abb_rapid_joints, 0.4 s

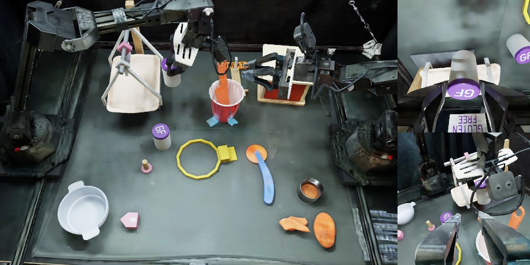R joints -14 -31 61 3 -23 9, 89 -106 260, 25 96 -14, 94 -28 -20, 22. L joints 21 30 -29 9 108 24, 182 88 170, 2 38 -92, -100 5 0, 48. Camera -427 -3 812, 52 1 -85, 3 -100 0
T_ROB_R: MoveAbsJ [-14.0,-30.9,60.5,3.4,-22.6,8.9], vmax, fine, tool0;
T_ROB_R: g_MoveTo 21.9;
T_ROB_L: MoveAbsJ [20.9,30.1,-29.0,8.6,108.1,23.7], vmax, fine, tool0;
T_ROB_L: g_MoveTo 47.6;

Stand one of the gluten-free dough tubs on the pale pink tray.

T_ROB_R: g_MoveTo 22.3;
T_ROB_L: MoveAbsJ [22.7,31.3,-31.1,8.0,110.2,21.5], vmax, fine, tool0;
T_ROB_L: g_MoveTo 1.9;
